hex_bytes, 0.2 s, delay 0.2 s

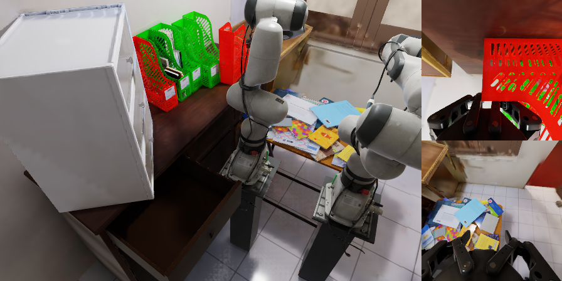R 747 663 962, 20 89 42, 88 3 -48, 89. L 148 737 1509, -80 45 41, -46 -1 -89, 20. Camera 1047, -3 70 71, 100 4 0

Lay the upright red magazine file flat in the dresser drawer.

8008008008008008000007FF7FB802800800800C5E
